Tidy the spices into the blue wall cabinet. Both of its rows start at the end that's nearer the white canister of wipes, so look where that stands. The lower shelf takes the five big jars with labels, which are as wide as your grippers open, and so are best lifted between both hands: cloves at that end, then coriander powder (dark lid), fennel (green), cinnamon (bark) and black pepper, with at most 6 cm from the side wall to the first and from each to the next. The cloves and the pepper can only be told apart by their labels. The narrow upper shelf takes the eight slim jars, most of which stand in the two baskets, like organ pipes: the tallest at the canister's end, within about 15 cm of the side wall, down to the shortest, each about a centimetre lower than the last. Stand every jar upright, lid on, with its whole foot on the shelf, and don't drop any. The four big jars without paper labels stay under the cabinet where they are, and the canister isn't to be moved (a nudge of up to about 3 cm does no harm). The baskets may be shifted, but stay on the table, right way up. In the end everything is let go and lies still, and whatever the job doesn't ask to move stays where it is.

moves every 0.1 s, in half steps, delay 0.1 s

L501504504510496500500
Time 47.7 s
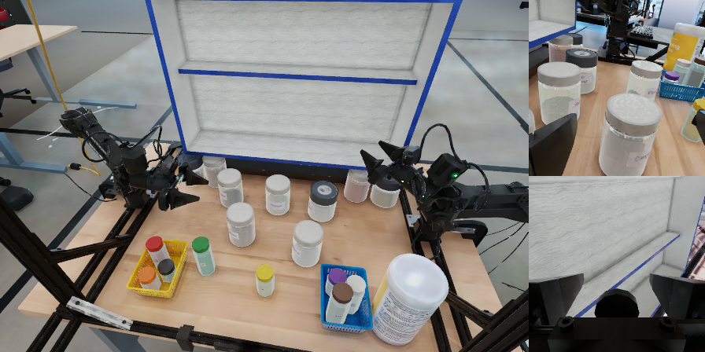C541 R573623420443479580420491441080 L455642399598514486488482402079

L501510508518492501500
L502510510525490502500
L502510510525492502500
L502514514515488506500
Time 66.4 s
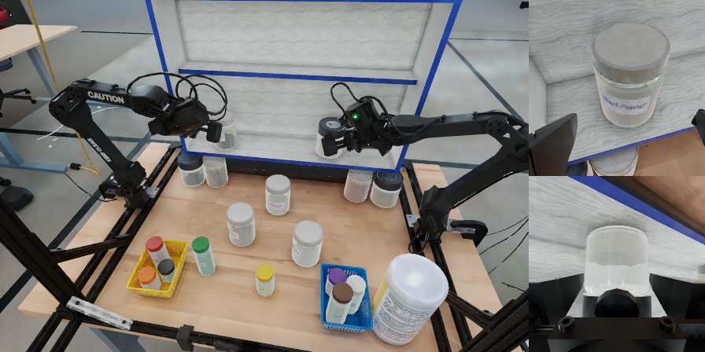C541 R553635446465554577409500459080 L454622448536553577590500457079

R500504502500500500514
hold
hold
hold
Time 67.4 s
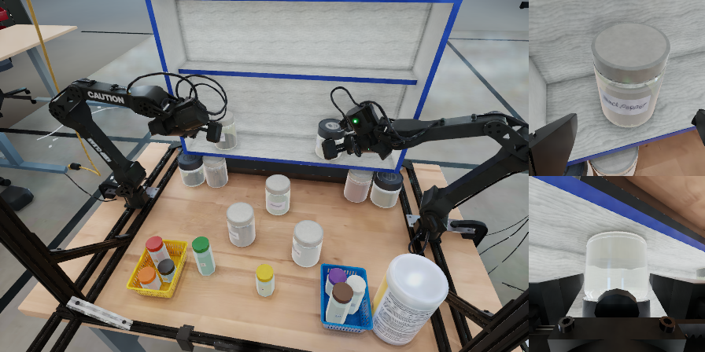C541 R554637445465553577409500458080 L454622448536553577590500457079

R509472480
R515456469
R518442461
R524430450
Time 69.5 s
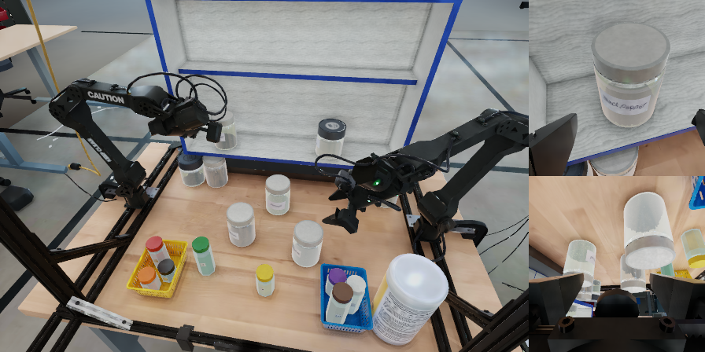C541 R539649378435573522469501405080 L454622448536553577590500457079

R506528463497482496500
R501508492
hold
hold
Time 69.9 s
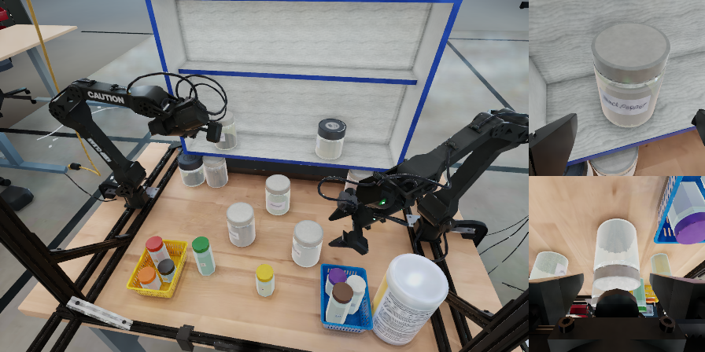C541 R540655370435575512482500402080 L454622448536553577590500457079

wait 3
R498510500
R496520501
R496526499
R496528499
R494526501
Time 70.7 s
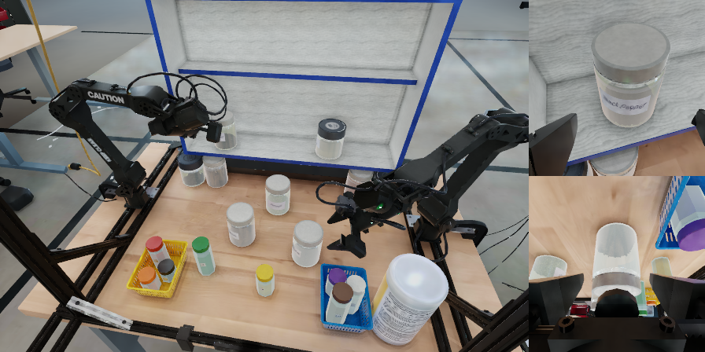C541 R539659370435575512482500402080 L454622448536553577590500457079

R492526501
R490522500
R488524500
R484522501
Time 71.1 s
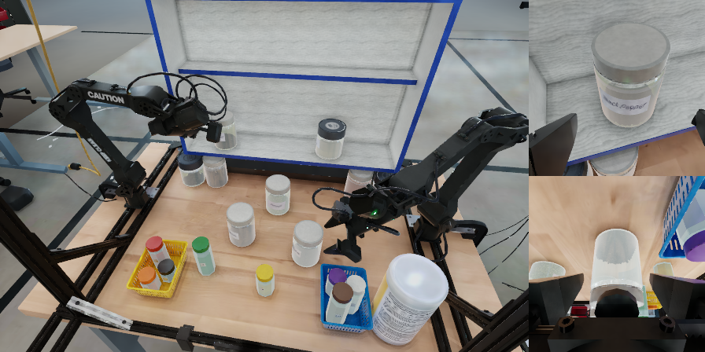C541 R537664370435575512481500402080 L454622448536553577590500457079

R484520502
R482516503
R478512503
R478508501
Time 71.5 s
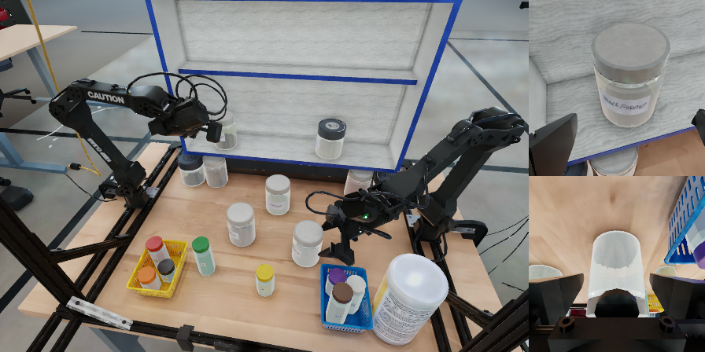C541 R534668371435575512481500402080 L454622448536553577590500457079

R482506503
R488506502
R490504502
R492502501
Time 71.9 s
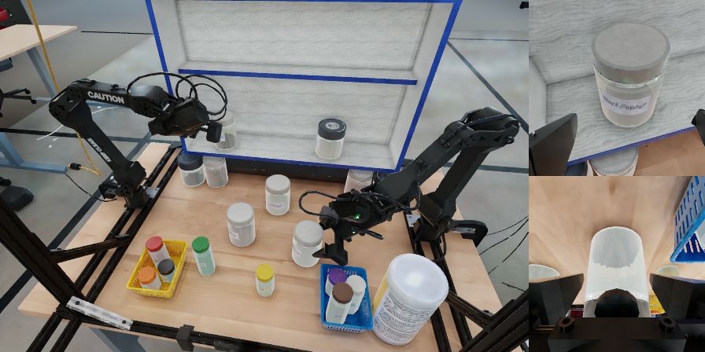C541 R531669371435575512481499402080 L454622448536553577590500457079

R492500499
R496500499500500500477
R498498498500500500477
R498500498498500500481
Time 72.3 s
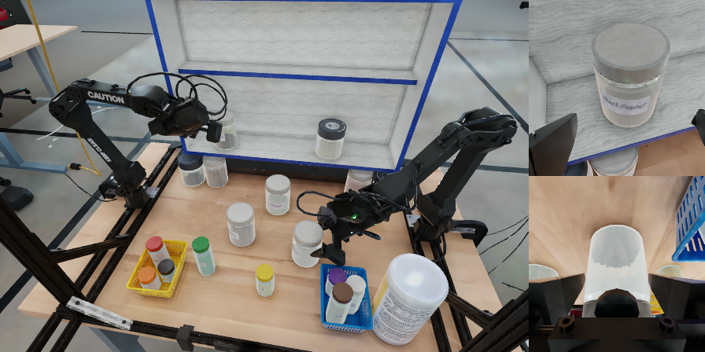C541 R530669372435575512481499402077 L454622448536553577590500457079

R500498498500500500481
R502502500500500500481
R500482500
R502464500
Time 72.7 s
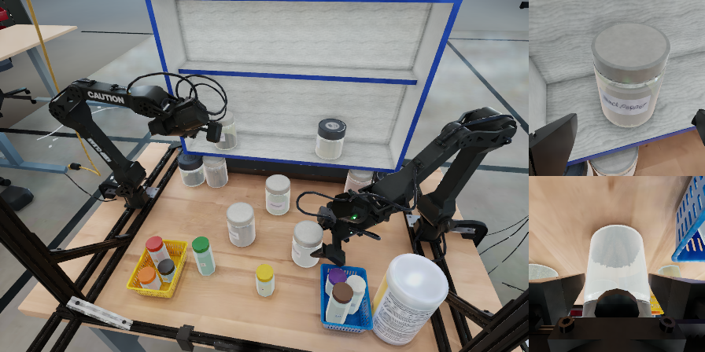C541 R530669372435575512481500402077 L454622448536553577590500457079

R500438500
R502424500
R502416500
R502412500
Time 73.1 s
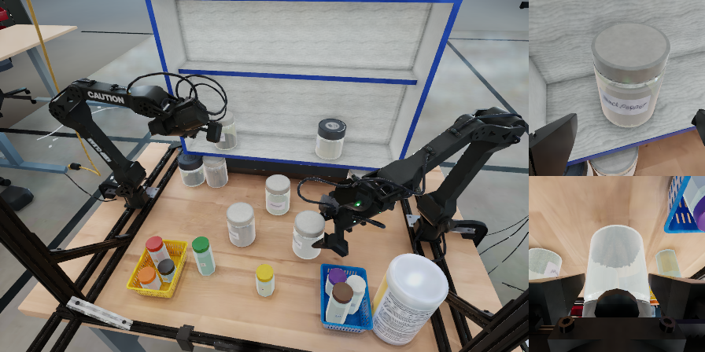C541 R530657371435575512481499402077 L454622448536553577590500457079

R502410502
R502410500
R502416500
R502420502
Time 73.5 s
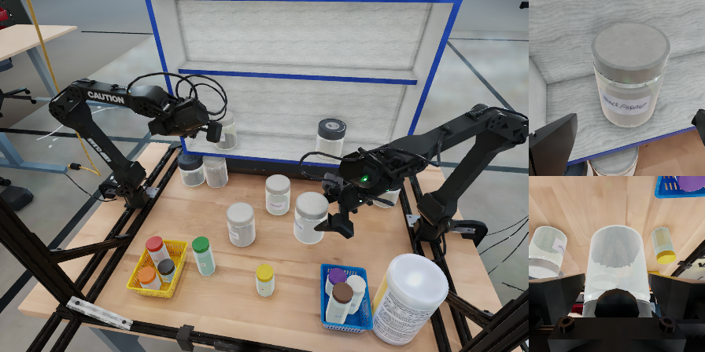C541 R530640371435575512481499402077 L454622448536553577590500457079

R502454500
R500484500
hold
hold
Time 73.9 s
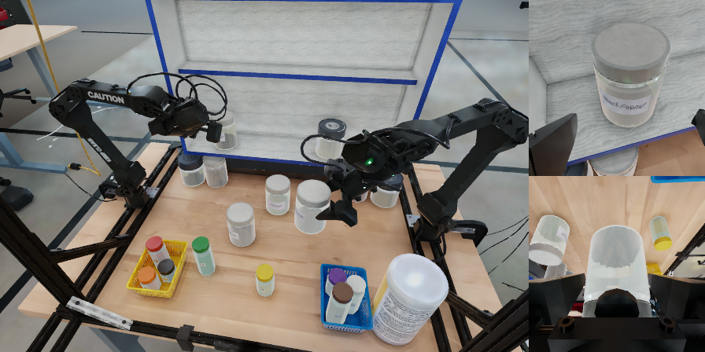C541 R530632372435575512481499402077 L454622448536553577590500457079

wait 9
R504500510500506498490
R512500537497520496490
R526500573495542495490
R545502606493564493490
R564496626493578493490
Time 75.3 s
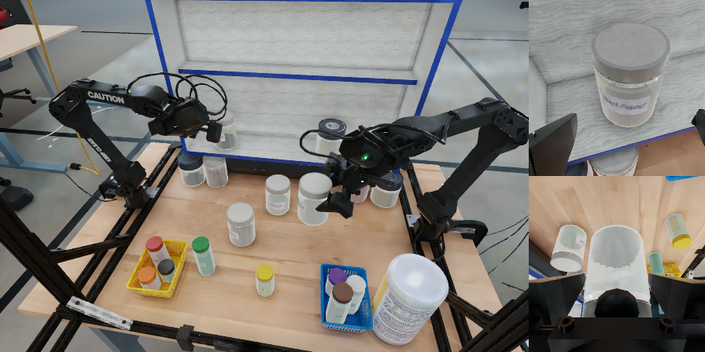C541 R533632381441577523462499407077 L454622448536553577590500457079

R586492634495588495490
R602488632499592496490
R614486620502592498490
R619480603504588501490
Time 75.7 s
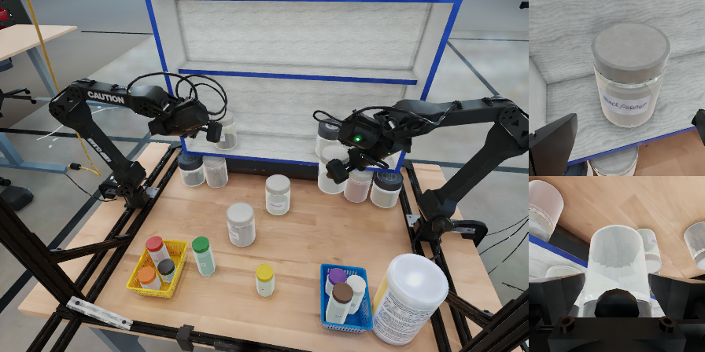C541 R551630407467580551416500446077 L454622448536553577590500457079

R616478583507580503490
R603478563508566501490
R580480542508550501490
R550488522506530501490
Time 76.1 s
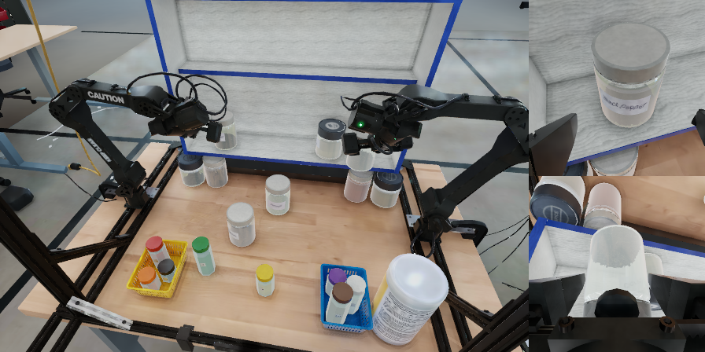C541 R572626423497577564400501494077 L454622448536553577590500457079

R520494509502512502490
R504498501
hold
hold
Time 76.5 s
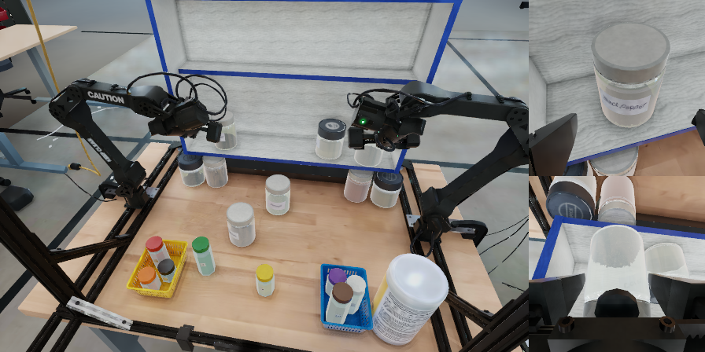C541 R576625425503575566400501504077 L454622448536553577590500457079

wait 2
R504502512500508500490
R505506521500516500490
R504510528500522500490
R504510528502522500490
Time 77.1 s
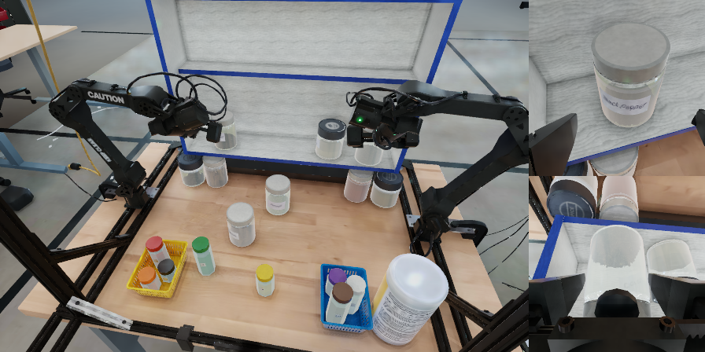C541 R577626427507575565401501510077 L454622448536553577590500457079

R506508527500520500490
R508508525500520500490
R504508528500522500490
R504508526500522500490
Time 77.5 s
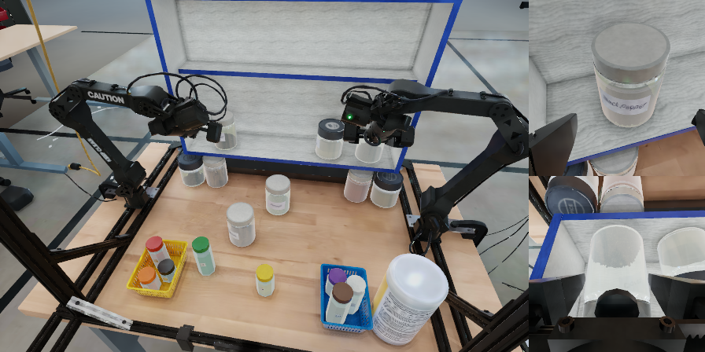C541 R578627433517575564403501525077 L454622448536553577590500457079

R506506525500522500490
R506508525500520500490
R504510528500518500490
R506512525500516500490
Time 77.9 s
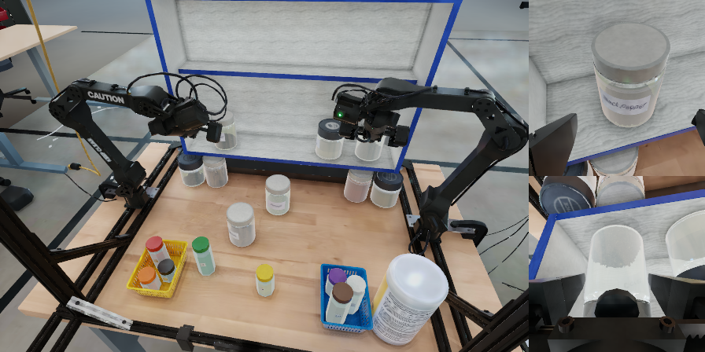C541 R579629438526575561408501538077 L454622448536553577590500457079

R503514520500510500490
R502516514
R501516508
R503514504
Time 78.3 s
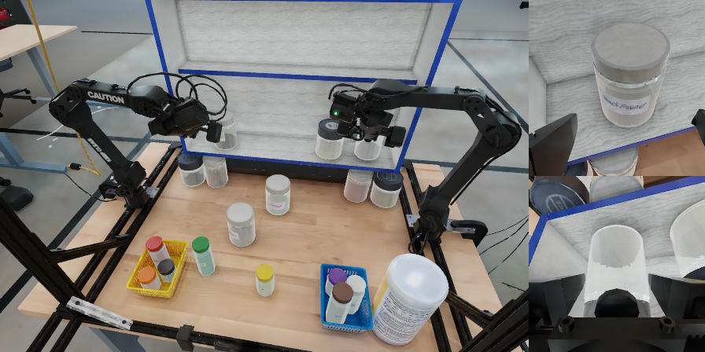C541 R580632442530575559410501544077 L454622448536553577590500457079

R500512502
R500510502
R500506500500500500514
hold
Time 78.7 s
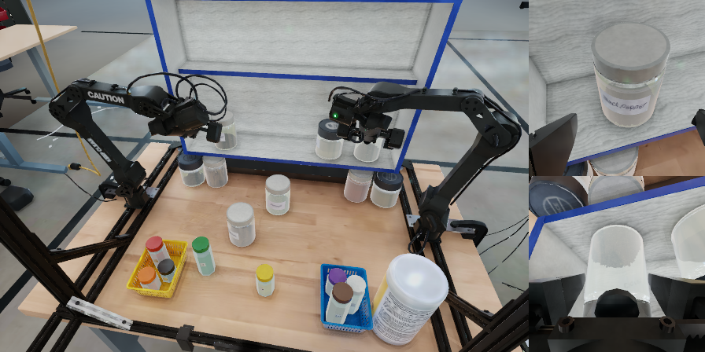C541 R580634442530575559410501544077 L454622448536553577590500457079

hold
hold
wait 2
R494490487
R488480474
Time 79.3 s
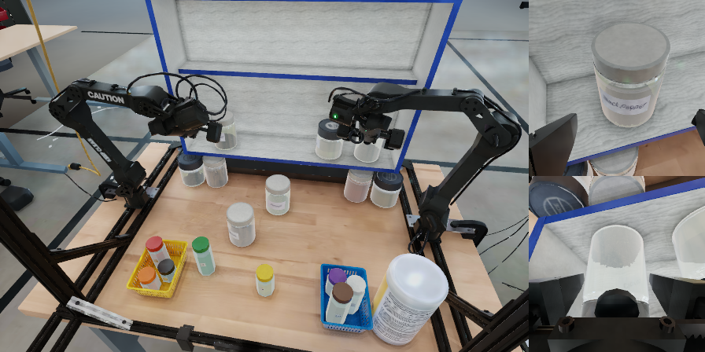C541 R580634442530575559410501544079 L454622448536553577590500457079

R482470462500488502500
R477468457500476502500
R477466457502466500500
R477468459500462500500
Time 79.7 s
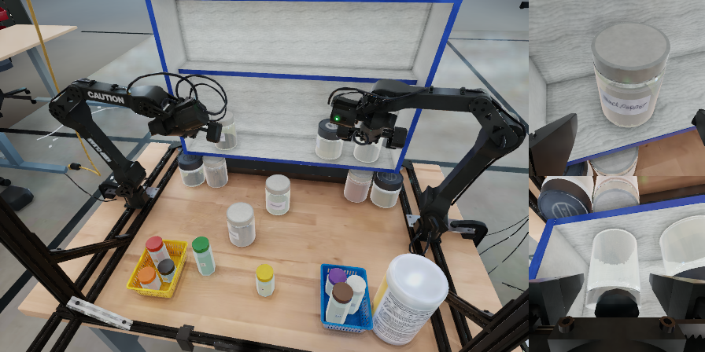C541 R576628434523575562406501534080 L454622448536553577590500457079

R477470459500460500500
R479470459500458500500
R479468459500460500500
R479468459500460500500
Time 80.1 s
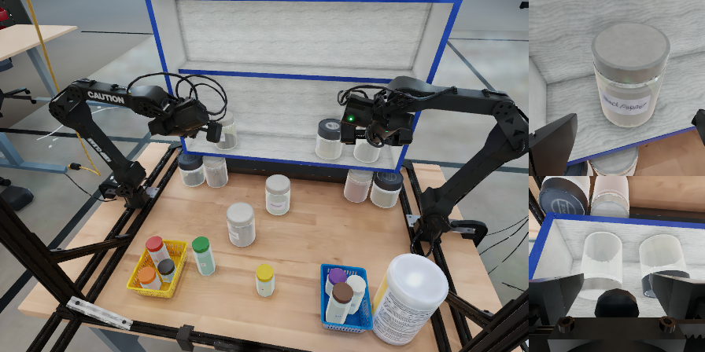C541 R572622426505575566400501507080 L454622448536553577590500457079

R486480476500476500500
R495494493500492500500
hold
hold
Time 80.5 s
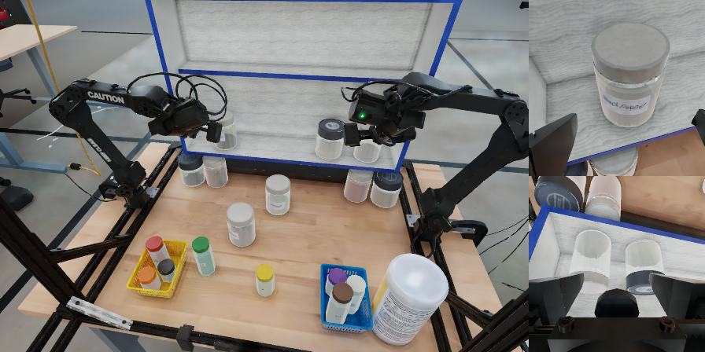C541 R570619422496575566400501492080 L454622448536553577590500457079

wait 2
L500502498498502500500
L497506494494506501500
L492510487490516500500
L489518480486526500500
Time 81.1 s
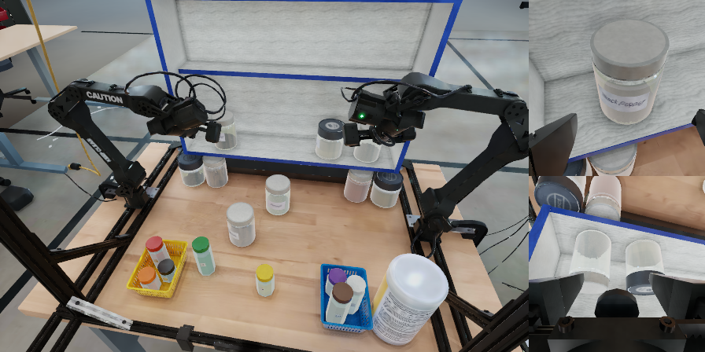C541 R570619422496575566400501493080 L454622448538555574589499455079

L489520471486534498500
L490520463485542496500
L491516455487550492500
L494512446490558487500
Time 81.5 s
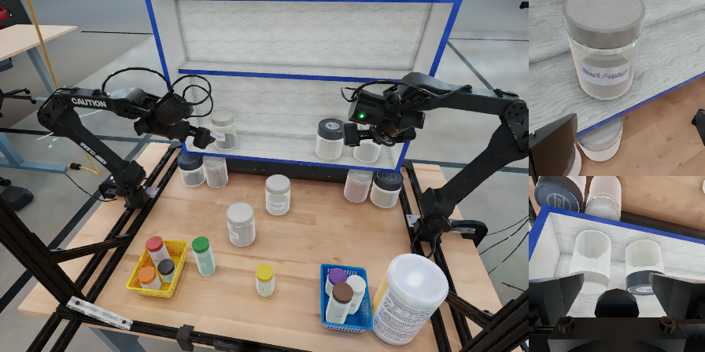C541 R570619422496575566400501493080 L452626441556561556575491435079

L495508442497562482500
L494502436503564477500
L492492434510564472500
L490486435515562469500
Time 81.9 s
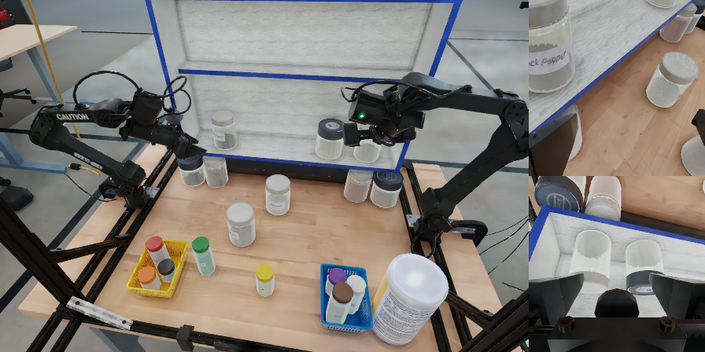C541 R570619422496575566400501493080 L451627430581553525540482410079

L488484437519558467500
L487484443521552466500
L484484450521544466500
L486486460518536471500
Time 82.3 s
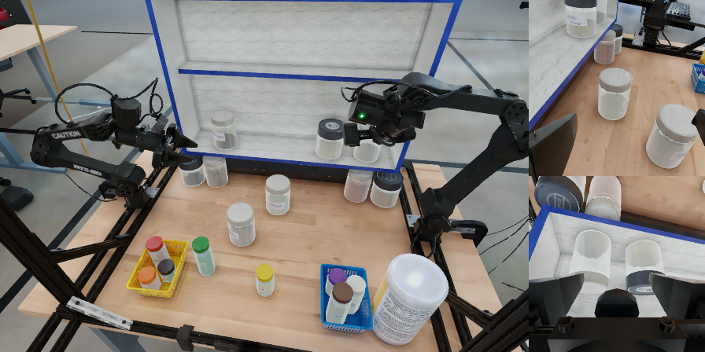C541 R570619422496575566400501493080 L448623418595530496499489401079

L489490471515526477500
L493494481510516486500
L497498492503506493500
hold
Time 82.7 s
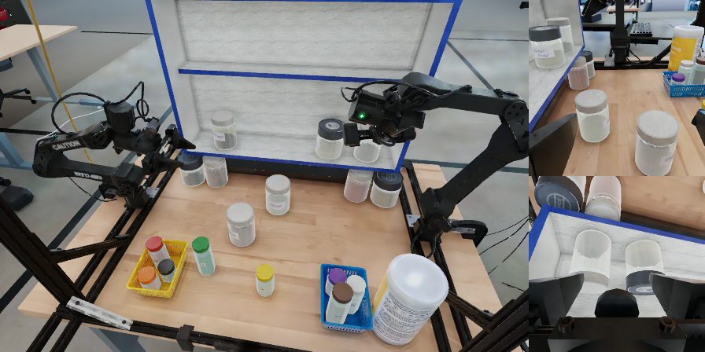C541 R570619422496575566400501493080 L446622413597519482482499402079

hold
hold
hold
R490500500502498502500
R464500500504494501500
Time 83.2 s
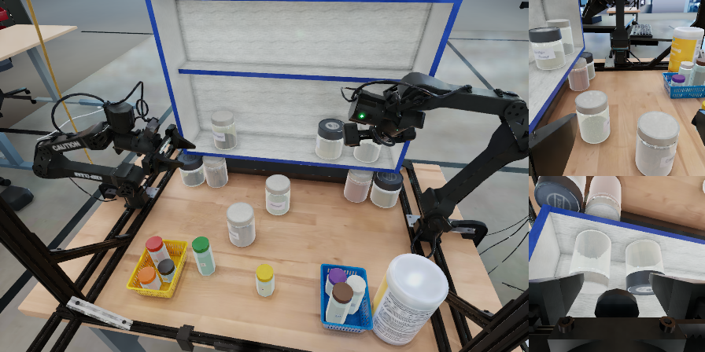C541 R569619422496575566400501492080 L446622413597518483482499402079

R427504499508488501500
R392508495512484502500
R364514485515480504500
R342522472517476505500
